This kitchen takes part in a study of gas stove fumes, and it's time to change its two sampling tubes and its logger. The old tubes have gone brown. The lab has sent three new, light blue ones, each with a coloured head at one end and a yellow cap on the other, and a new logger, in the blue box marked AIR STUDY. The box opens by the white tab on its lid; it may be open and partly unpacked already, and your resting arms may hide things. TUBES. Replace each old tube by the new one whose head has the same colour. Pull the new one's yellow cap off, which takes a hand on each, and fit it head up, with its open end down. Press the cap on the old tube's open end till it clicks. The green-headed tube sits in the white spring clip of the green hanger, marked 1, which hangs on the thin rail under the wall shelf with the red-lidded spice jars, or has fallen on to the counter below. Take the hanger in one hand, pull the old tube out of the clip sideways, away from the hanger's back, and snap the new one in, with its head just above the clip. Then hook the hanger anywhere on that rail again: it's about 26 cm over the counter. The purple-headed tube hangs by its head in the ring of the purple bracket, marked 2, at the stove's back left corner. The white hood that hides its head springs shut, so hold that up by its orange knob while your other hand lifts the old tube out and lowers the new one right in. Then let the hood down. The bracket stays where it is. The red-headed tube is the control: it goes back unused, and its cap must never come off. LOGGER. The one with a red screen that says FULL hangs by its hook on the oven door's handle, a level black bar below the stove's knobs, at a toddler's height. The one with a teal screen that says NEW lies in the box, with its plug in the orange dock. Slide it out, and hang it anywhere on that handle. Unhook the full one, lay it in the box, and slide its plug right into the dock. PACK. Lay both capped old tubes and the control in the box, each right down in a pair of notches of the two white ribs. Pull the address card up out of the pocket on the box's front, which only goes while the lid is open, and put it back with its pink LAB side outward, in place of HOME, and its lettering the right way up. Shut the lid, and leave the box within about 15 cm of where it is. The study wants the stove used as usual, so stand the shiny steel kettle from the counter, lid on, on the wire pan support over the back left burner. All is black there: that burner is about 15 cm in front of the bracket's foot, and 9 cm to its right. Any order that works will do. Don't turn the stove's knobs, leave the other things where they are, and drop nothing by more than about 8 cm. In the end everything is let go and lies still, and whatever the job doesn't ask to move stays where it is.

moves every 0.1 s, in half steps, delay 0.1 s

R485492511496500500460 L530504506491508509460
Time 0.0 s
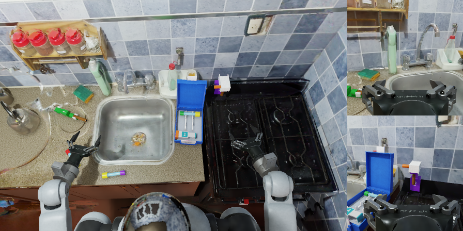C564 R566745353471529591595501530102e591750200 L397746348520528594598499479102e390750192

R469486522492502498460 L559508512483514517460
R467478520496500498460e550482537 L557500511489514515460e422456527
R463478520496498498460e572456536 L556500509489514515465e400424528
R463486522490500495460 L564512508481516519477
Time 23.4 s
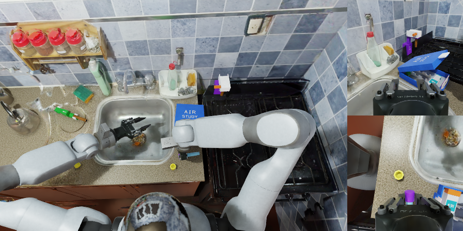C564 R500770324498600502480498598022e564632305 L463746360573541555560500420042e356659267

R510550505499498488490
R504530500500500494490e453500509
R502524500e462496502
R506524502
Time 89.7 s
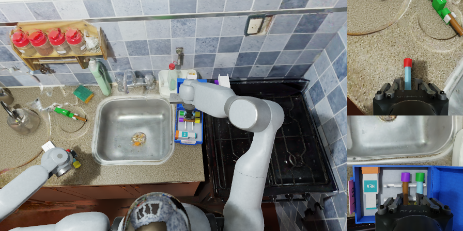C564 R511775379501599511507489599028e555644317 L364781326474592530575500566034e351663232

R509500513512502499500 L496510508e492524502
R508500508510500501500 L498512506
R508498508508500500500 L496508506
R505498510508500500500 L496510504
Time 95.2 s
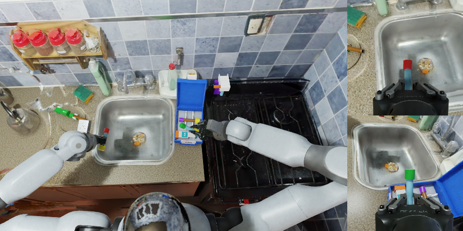C564 R509755352438569537531478592016e613652277 L414761347508591541598501479015e351663250

R484498461501504524490 L543490521502524502490e528438540
R480500463503502524490 L545492519500524500490e536430540
R474502460506502530490e544576465 L555490523500530500490
R482510461501502524490e534566470 L543490523502522500490
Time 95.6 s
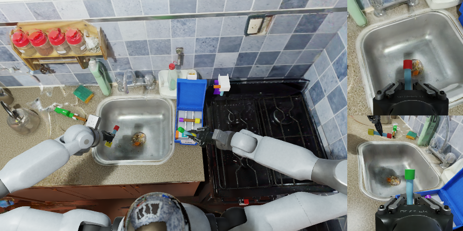C564 R506755345428556540536480591016e620661271 L423759350515591539592501462015e356654258

R480506463501502524490 L545492521502522502490e539448542
R472502462504502530490 L561490524500532502490e555434553
R480510463501502524490 L545490521502524502490
R482510465501502522490 L545496521502522500490
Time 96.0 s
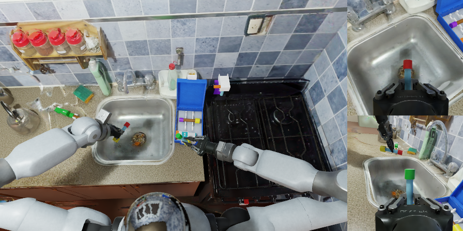C564 R502756338420542542540486591016e625673267 L433758354521591537584503446015e365644267

R476504462502504528490 L563498520500528500490e555454549
R480510463501502522490 L555494519502524500490e563444544
R480510465501502522490 L549498519502524500490
R476504464502502526490e498542528 L559506516500526500490
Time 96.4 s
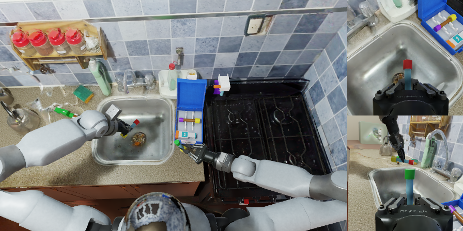C564 R497755332415526545544490589016e626680269 L444758356527591532573503431015e374637276

R478514463501500524490e496544528 L561502518502524500490e563468548
R482512467501502522490 L565502514502524500490e573462545
R480512467503502524490 L563508514500526502490
R478512463503502524490 L567508514500526500490
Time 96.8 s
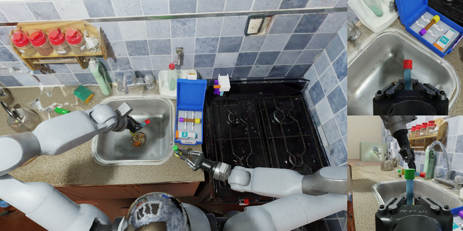C564 R493756325412508547547496588016e624689275 L457759359532591527559503419015e385633285

R479534457499500516490e490570525 L569508514502526500490
R479550451497500510490e493578512 L573508512502526500490e561494546
R481554453500502506490 L575508513500526498490e565494544
R486534469 L543504511502516500490
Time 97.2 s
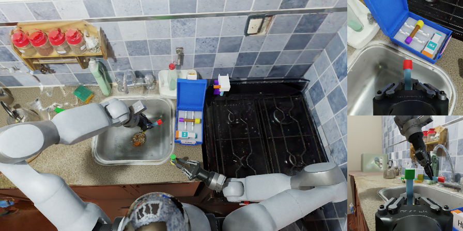C564 R489764316412500548548499588016e622700281 L471761361537591521542503410015e395633294

R495514488 L543506511502516500490
Re507512478 L564508508500524500490
Re510512475 L577508511500526498490
R502500504 L575508515502526498490
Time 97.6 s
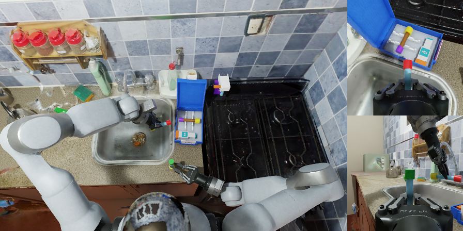C564 R488765315412500547547500588016e622704281 L482762362539591516529504404015e404634301

L575510513502528500490
L575508513502526500490
Re507510478 L575508515502526498490e527542544
Re510512475 L575508515500526498490e519552545
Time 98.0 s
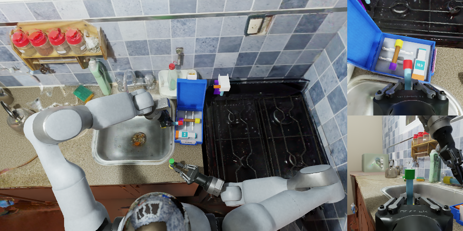C564 R488765314412500547547500588016e622705280 L496765364541591509509506401015e414639308

R504502502 L571508512500522498490
L549502511502514498490
L536512506500508498490e507534522
L530520506500506500490e498542526
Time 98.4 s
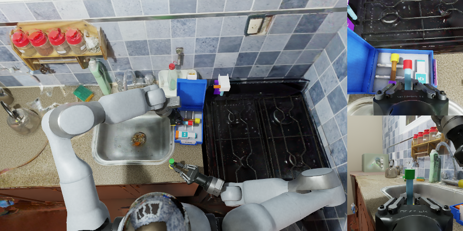C564 R488765315412500548548500588016e623706277 L505767366541591505498506400015e418646314

Re507510478 L530522500498506498490
Re507510476 L526516502
L522514501500504500490
L520510499e497528514
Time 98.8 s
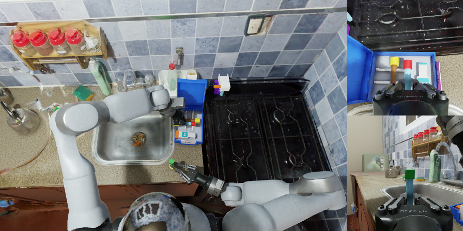C564 R488765315412500548548500588016e624707275 L510771366541591503495505400015e418652318

L518508499500504498490e491530513
L516508499
L516508501
Re505508482 L518508499500504498490
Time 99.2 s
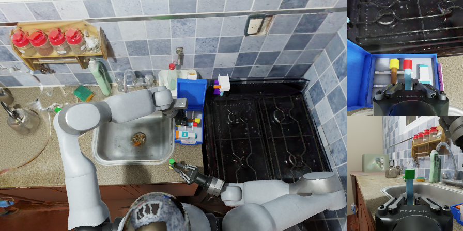C564 R488765315412500547547500588016e624707274 L512773367542591502494505400015e418655320

Re505508482 L514506499e500518508
L508500498e496514506
L504498498
L504498498
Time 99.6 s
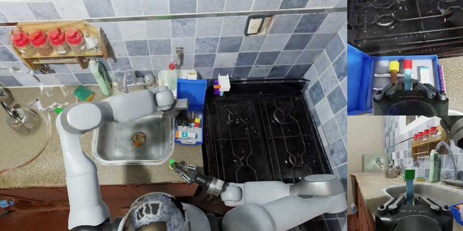C564 R488765315412500548548500588016e624708273 L513774367542591502493506400015e419657320

L504500498
L504500498
hold
hold
